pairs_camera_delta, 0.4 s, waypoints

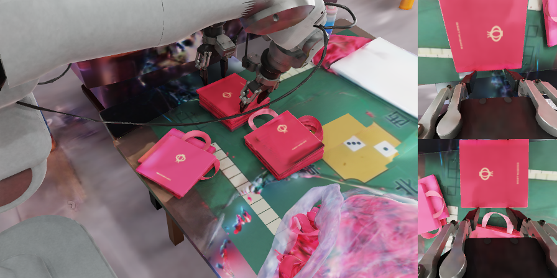R 112 -89 1055, -22 50 84, 78 -42 46, 61. L 15 -172 1142, 2 77 64, -78 41 -46, 61. Camera 778, 0 -68 -73

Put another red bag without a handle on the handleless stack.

R: position x=+11 y=+6 z=+5 rotation rx=+0.4 ry=+0.2 rz=+0.4 | L: position x=+2 y=-5 z=+13 rotation rx=-0.2 ry=+0.2 rz=-0.6
